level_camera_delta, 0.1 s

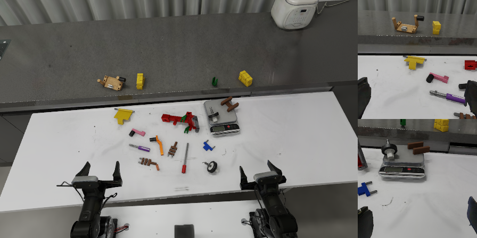R 277 806 288, -12 33 93, 98 -8 15, 99. L -289 758 280, -1 17 98, 100 0 1, 99. Camera 933, -1 85 53, 100 2 0

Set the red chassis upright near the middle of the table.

L516456525503507493500
